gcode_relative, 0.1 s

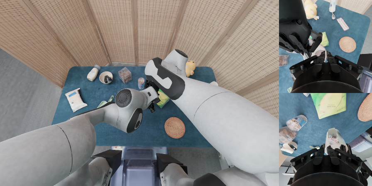R 487 -43 213, -25 40 -88, -85 -52 0, 8. L 424 -76 214, 25 -40 -88, -85 -53 0, 7. Camera 213 -18 869, 39 4 -92, 7 -100 -1

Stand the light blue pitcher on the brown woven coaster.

T1 G91 G1 X0.0 Y0.0 Z0.0 A0.0 B0.0 C0.0 S0.2
T2 G91 G1 X0.0 Y0.0 Z0.0 A0.0 B0.0 C0.0 S4.0
